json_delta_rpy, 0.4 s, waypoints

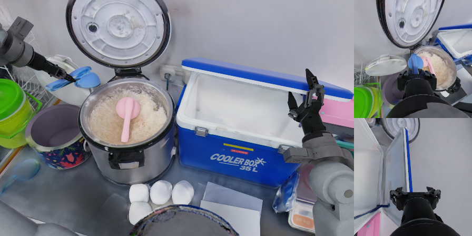R 596 -198 565, 93 31 20, -19 -6 98, 102. L 531 531 447, 49 -24 -84, -35 -94 6, 28. Camera -6 2 1027, 62 16 -77, 27 -96 2

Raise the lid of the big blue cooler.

{"right": {"position": {"x": 78.2, "y": -4.8, "z": 74.5}, "rotation": {"roll": 2.8, "pitch": -7.7, "yaw": -3.7}}, "left": {"position": {"x": -31.8, "y": 104.6, "z": -53.6}, "rotation": {"roll": 4.1, "pitch": 9.4, "yaw": 4.5}, "grip": 0.00}}
